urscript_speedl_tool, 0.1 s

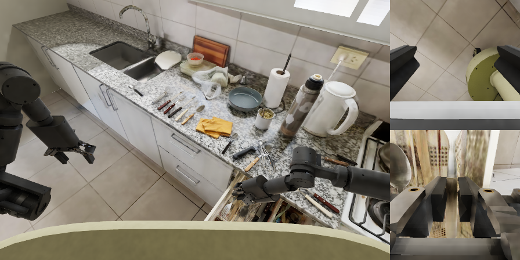R 179 769 316, -31 91 26, -71 -41 57, 12. L -409 564 352, 1 100 -2, 100 -1 2, 78. Base. Camera 688, 0 75 66, 100 0 0

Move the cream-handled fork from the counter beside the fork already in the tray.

speedl(in_tool([-0.034, -0.019, 0.044, 0.00, 0.00, 0.00]), a=5) # right
rq_move(255) # right
speedl(in_tool([0.000, 0.000, 0.000, 0.00, 0.00, 0.00]), a=5) # left
rq_move(0) # left
set_base([0.000, 0.000, 0.00])
